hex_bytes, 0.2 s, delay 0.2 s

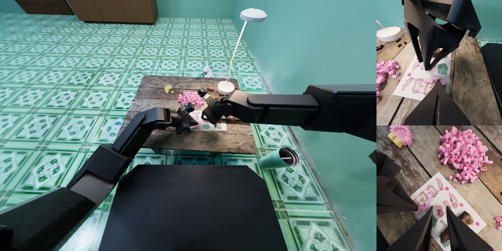R 84 403 288, -38 87 31, 65 1 76, 26. L 40 413 251, 85 50 15, 17 2 -99, 0. Base. Camera 439, 1 86 50, 100 -1 0

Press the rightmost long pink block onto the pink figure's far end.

7DA7DC83A80E7E47FBBAB800800800800800800FFF800800800
